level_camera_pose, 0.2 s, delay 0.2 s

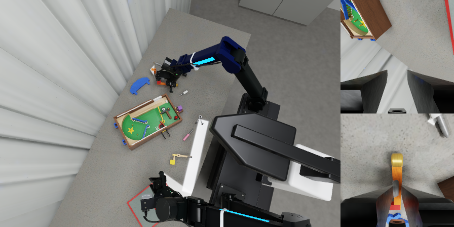R -6 934 463, -30 95 4, -13 1 -99, 14. L -75 740 -87, -65 67 35, 5 50 -87, 30. Camera 962, 0 96 28, 100 0 0
R498734366470595504487501401014 L481685228435567535505550413030

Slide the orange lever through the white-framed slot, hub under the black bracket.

R500720354466593487510490401000 L487682254488579560489559420024
